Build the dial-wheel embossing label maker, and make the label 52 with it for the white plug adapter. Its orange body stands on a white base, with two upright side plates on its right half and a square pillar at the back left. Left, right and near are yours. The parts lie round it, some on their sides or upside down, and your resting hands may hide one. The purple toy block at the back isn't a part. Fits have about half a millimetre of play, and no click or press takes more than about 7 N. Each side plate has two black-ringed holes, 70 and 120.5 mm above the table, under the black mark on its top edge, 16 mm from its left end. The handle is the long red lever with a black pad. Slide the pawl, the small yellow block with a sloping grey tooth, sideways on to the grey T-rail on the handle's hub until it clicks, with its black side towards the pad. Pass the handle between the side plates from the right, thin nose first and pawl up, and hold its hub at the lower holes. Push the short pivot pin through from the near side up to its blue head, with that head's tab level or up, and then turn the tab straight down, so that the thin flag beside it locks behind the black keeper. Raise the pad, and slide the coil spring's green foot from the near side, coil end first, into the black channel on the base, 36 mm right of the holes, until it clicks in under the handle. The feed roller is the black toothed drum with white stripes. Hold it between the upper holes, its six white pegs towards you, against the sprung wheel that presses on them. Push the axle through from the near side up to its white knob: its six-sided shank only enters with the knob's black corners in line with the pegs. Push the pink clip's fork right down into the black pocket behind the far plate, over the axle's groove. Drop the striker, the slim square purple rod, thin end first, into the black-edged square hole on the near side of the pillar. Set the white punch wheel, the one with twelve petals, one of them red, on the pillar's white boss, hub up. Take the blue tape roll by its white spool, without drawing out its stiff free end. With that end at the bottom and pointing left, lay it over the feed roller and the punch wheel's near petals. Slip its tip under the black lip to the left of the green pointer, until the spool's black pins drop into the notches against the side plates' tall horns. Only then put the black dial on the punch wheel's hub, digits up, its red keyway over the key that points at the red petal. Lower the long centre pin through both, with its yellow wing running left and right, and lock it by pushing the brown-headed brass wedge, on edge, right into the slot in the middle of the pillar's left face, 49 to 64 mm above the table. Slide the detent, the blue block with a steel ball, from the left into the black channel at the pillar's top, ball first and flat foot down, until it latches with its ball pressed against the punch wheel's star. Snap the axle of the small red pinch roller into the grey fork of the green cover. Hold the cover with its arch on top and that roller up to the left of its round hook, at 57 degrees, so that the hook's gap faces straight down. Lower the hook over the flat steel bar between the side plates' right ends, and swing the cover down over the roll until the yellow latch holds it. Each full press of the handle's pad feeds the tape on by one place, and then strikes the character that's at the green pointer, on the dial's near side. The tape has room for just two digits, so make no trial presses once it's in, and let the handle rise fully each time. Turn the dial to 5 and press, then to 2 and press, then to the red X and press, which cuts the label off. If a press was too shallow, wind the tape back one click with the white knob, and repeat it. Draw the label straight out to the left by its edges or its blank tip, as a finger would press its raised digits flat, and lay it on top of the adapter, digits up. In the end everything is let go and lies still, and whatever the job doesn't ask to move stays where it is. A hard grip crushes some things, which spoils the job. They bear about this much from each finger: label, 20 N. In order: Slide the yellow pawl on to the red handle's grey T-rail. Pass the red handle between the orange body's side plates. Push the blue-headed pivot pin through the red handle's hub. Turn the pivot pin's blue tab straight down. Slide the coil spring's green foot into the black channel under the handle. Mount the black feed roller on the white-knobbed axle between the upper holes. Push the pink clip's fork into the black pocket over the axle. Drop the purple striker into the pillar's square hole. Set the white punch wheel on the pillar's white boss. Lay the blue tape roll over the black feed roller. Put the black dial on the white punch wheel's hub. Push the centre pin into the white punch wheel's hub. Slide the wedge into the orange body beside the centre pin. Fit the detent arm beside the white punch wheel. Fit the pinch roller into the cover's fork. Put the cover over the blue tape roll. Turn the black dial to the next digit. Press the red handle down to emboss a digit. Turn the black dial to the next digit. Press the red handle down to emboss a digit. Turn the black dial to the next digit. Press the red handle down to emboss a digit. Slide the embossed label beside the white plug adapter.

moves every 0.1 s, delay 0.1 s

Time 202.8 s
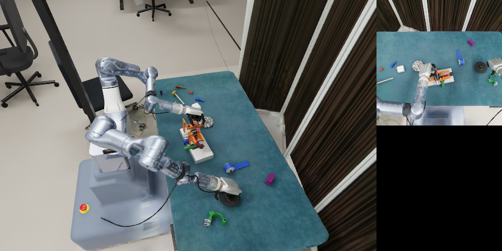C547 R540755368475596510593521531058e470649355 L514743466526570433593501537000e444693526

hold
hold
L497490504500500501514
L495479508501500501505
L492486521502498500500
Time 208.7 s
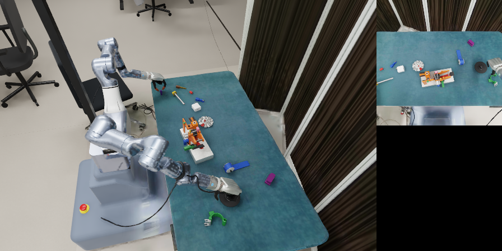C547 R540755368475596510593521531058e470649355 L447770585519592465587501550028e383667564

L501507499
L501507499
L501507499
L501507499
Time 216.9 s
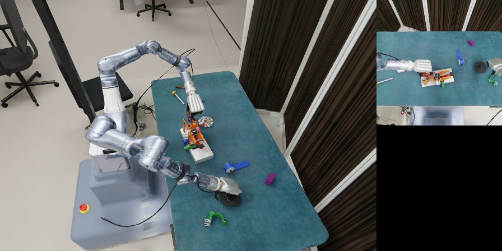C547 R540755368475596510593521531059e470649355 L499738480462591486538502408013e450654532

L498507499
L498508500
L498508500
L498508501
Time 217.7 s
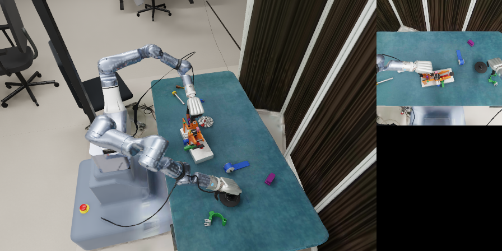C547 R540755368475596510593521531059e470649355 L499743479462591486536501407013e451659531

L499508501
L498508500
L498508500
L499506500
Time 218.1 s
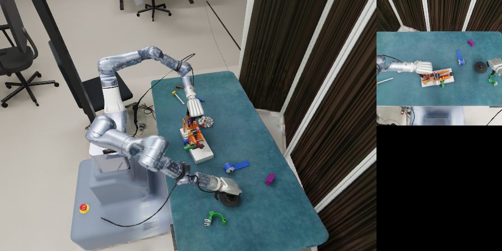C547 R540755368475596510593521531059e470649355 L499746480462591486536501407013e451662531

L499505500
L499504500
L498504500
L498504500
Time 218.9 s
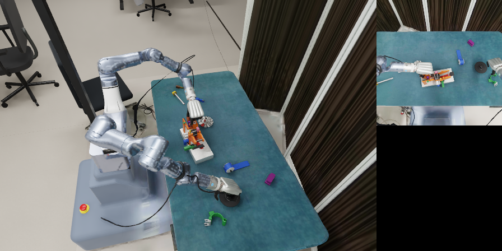C547 R540755368475596510593521531059e470649355 L499747479462591486536500407013e451664530

hold
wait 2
L499499501
L498497502
L499498502
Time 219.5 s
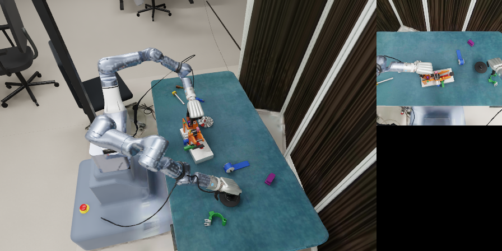C547 R540755368475596510593521531059e470649355 L498747480461591486536501407013e451664530

L500499502
L499501502
L500502501
L500503500
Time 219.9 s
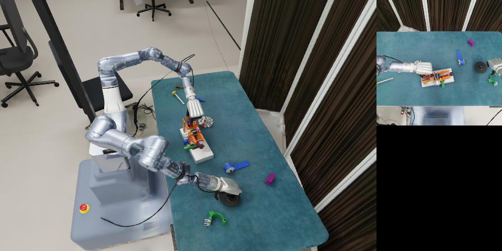C547 R540755368475596510593521531059e470649355 L499747480462591486536501407013e451663531

L499503500
L499503500
L499504500
L499506500
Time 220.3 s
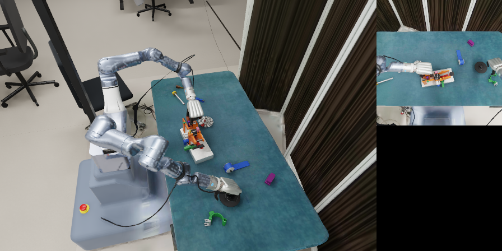C547 R540755368475596510593521531059e470649355 L498748480462591486536501407013e451664530

L500507500
L500507500
L500505501
L500503501
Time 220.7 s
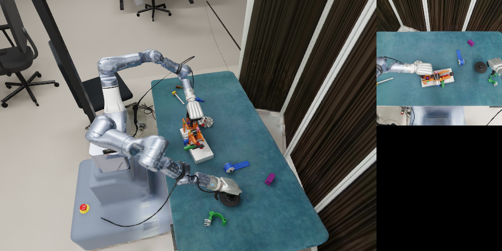C547 R540755368475596510593521531059e470649355 L498750480462591486536501407013e451666530

hold
hold
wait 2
L500500500500500500516
L500500500500500500516
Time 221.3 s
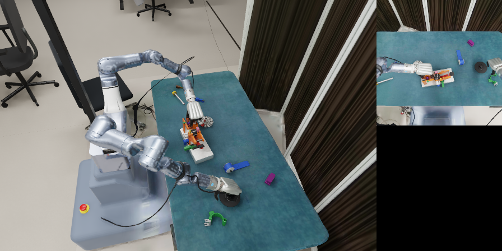C547 R540755368475596510593521531059e470649355 L498751480462591486536501407013e451667530

L500500500500500500511
hold
hold
hold
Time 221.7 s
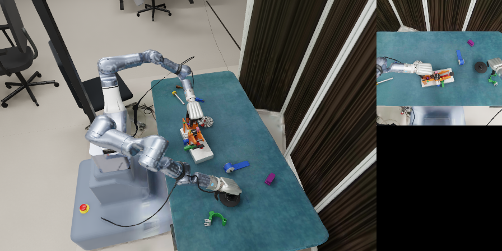C547 R540755368475596510593521531059e470649355 L498751480462591486536501407018e451666530

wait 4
L502487501
L503474501
L515475510502497496506
L523483518504494494506
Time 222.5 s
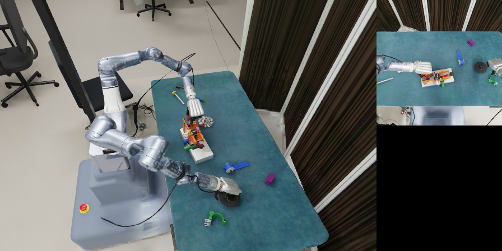C547 R540755368475596510593521531059e470649355 L500744481463592486537501407019e451662531

L517492514503495496500
L516502513503494496506
L521509517504492495506
L527511523505491494505
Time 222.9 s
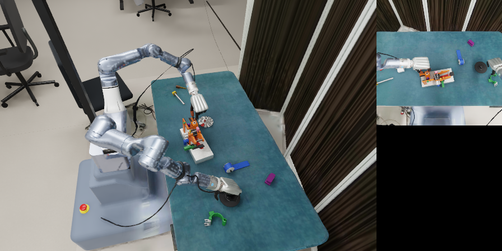C547 R540755368475596510593521531059e470649355 L509744489471595489546504411023e450659532

L526512522505491494507
L524515521505490494507
L523514521504490494505
L519517521504488494507
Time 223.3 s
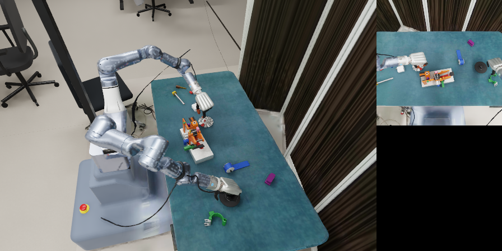C547 R540755368475596510593521531059e470649355 L518748497480598492556505418027e449662534

L518521522504487493507
L513518518503489495505
L508517514502490496508
L505517511501491496508
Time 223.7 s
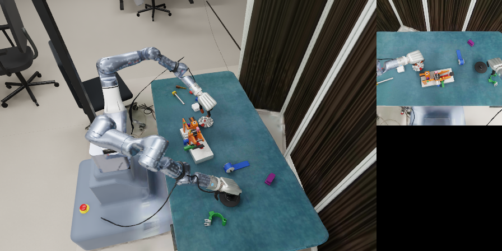C547 R540755368475596510593521531059e470649355 L525756505491600496569504427032e447666537

L503517510500491498505
L503513508500492498500
L502508504500495499500
L501507503500496499506
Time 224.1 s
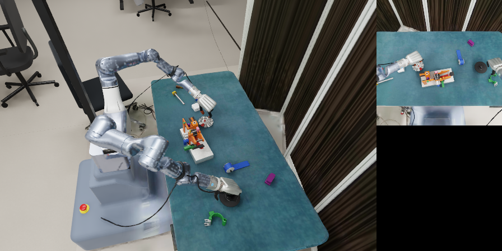C547 R540755368475596510593521531059e470649355 L527762509495600497577502436035e444671540

L501507504501497498506
L499508503500496499500
L500506503500496499500
L501506503499497500500
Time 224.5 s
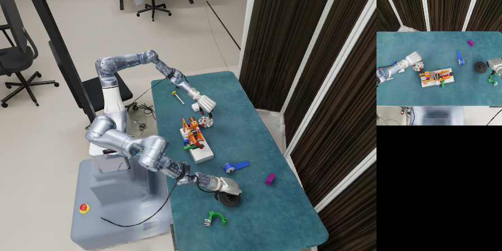C547 R540755368475596510593521531059e470649355 L527764511498600499579501439038e443674541

L501507503500497499500
L501505502
L499503499
hold
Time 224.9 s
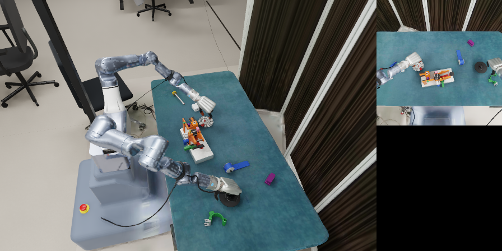C547 R540755368475596510593521531059e470649355 L528767512499600499581500441038e442676541

hold
hold
L500506500
L499511500
L498511499
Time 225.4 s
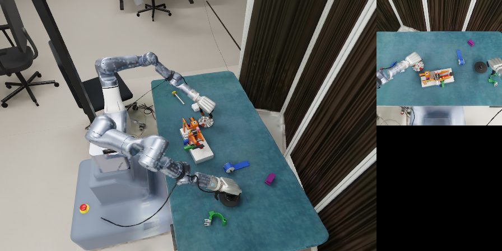C547 R540755368475596510593521531059e470649355 L528769512500600499581500442038e442678540

L499509499
L500508500
L499508499
L499507498
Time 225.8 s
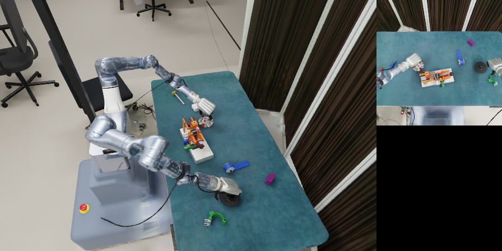C547 R540755368475596510593521531059e470649355 L528772512499600499581500442038e442681539

L500507499
L500507499
L500505499
L500502498500500500489
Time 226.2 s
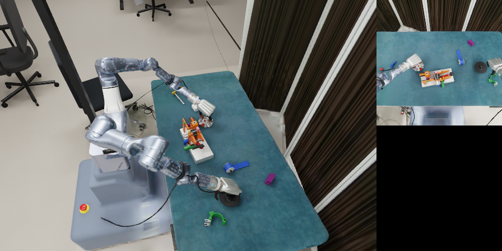C547 R540755368475596510593521531059e470649355 L527775512499600499581500442038e442684537

L500500499500500500489
hold
hold
hold
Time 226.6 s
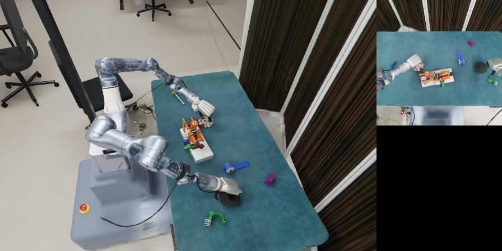C547 R540755368475596510593521531059e470649355 L527775512499600499581500442033e442684537

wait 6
L500500500500500500470
L500500500500500500470
L500500500500500500482
L500500500500500500482
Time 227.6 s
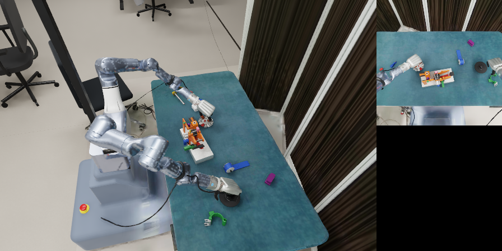C547 R540755368475596510593521531059e470649355 L527775512499600499581500442023e441682539

L500500500500500500482
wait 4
L499486500
L498473500
L489462505499496497490
L477460509499492496490
L474467510496489498490
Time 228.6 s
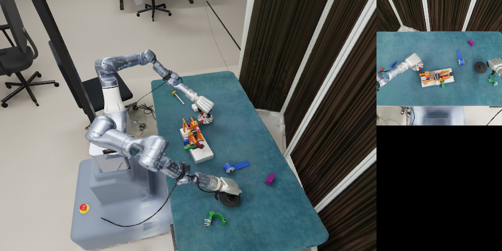C547 R540755368475596510593521531059e470649355 L522761512504600501582497443023e435676548

L480477507496492499490
L475474505495491498490
L471465501496487497490
L469461501496481497490
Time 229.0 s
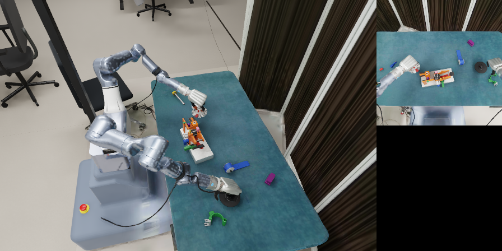C547 R540755368475596510593521531059e470649355 L513749512510600499587491452023e424671557

L476468496497479499490
L486476489498479501490
L495484481498480502490
L499489476498481503490
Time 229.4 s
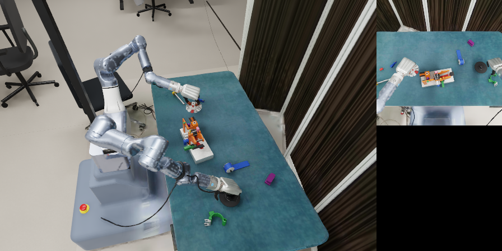C547 R540755368475596510593521531059e470649355 L506739509510599500596490475023e430661554

L501492474498481503490
L501492472498481503490
L501492472499482503490
L501492473499482503490
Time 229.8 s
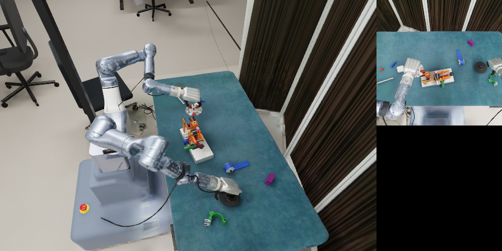C547 R540755368475596510593521531059e470649355 L507735499506600499600494503023e446666538

L501492472499482503490
L500493474499484503490
L499496482499490502490
L499500487500491502490
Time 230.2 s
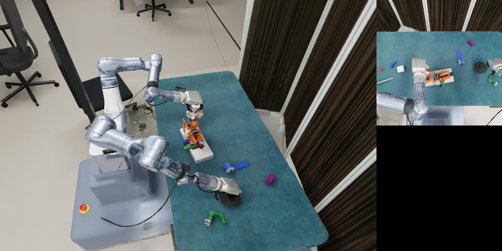C547 R540755368475596510593521531059e470649355 L508732488503600499596498527023e456669517

L500502488500490502490
L500502486500492502490
L499501492500496501490
L499504497
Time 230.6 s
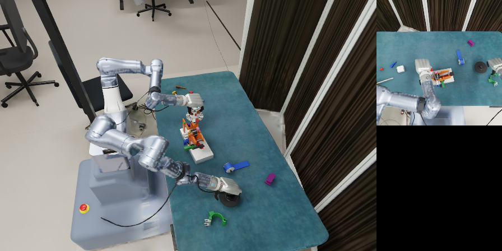C547 R540755368475596510593521531059e470649355 L508732484501600499593500537023e457670508

L499507500e501498498
L500508500e501497497
L500507500
L500507500
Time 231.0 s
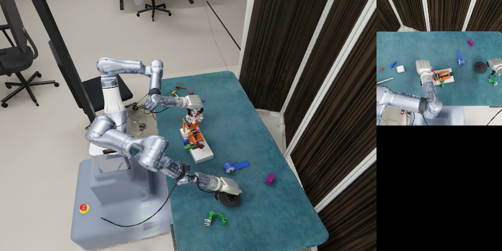C547 R540755368475596510593521531059e470649355 L508735484501600499593500538023e457670507

L500507500
L500504500
hold
hold
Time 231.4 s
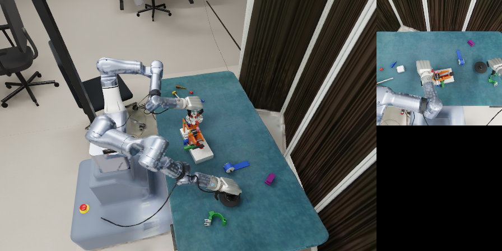C547 R540755368475596510593521531059e470649355 L508736483501600499593500537023e457671506

hold
L501503500
L501506500500501500490
L501507499
L501507499
L500507500
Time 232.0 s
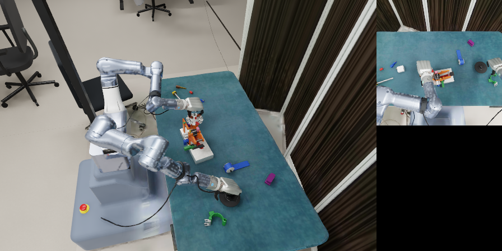C547 R540755368475596510593521531060e470649355 L508739483501600499593500537023e457672506

L500507500
L500507500
L500507500
L500505500
